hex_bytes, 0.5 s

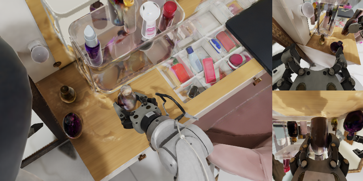R -25 855 295, -53 56 64, -78 -1 -63, 57. L -287 826 268, 57 24 79, 82 -3 -57, 121. Camera 953, 0 93 36, 100 0 0

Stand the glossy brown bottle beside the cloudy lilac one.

7B26EB85780D80480ADC7800800800800800800000
